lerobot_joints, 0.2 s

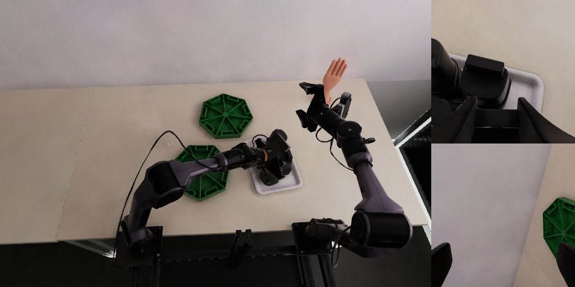R joints -3 74 -53 70 24 13, 384 -249 333, 88 33 -34, -33 -9 -94, 97. L joints -65 117 -88 -5 21 8, 251 -190 157, 29 -65 -70, -92 -40 -1, 39. Camera -178 41 1010, 50 0 -86, -1 -100 -1
{"right_j1.pos": -2.8, "right_j2.pos": 74.3, "right_j3.pos": -52.7, "right_j4.pos": 70.0, "right_j5.pos": 24.1, "right_j6.pos": 13.5, "right_grip.pos": 97, "left_j1.pos": -64.9, "left_j2.pos": 116.6, "left_j3.pos": -88.3, "left_j4.pos": -4.8, "left_j5.pos": 21.4, "left_j6.pos": 8.1, "left_grip.pos": 39}

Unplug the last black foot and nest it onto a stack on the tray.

{"right_j1.pos": -2.8, "right_j2.pos": 74.3, "right_j3.pos": -52.7, "right_j4.pos": 70.0, "right_j5.pos": 24.1, "right_j6.pos": 13.5, "right_grip.pos": 98, "left_j1.pos": -64.9, "left_j2.pos": 116.6, "left_j3.pos": -88.3, "left_j4.pos": -4.9, "left_j5.pos": 21.4, "left_j6.pos": 8.1, "left_grip.pos": 56}
